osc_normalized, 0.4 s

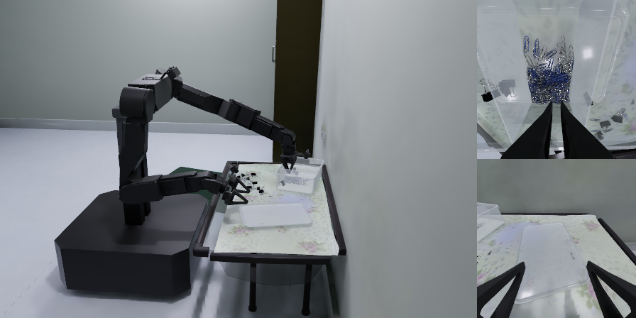R 438 -217 105, 93 1 -37, 2 -100 1, 99. L 608 197 59, 6 -3 -100, -23 -97 1, 13. Camera 598 -1754 828, -12 93 -34, 99 12 0

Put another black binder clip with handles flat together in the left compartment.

[0.000, 0.000, 0.000, 0.000, 0.000, 0.000, -0.98, -0.239, -0.062, 0.227, 0.000, -0.057, -0.056, 0.39]
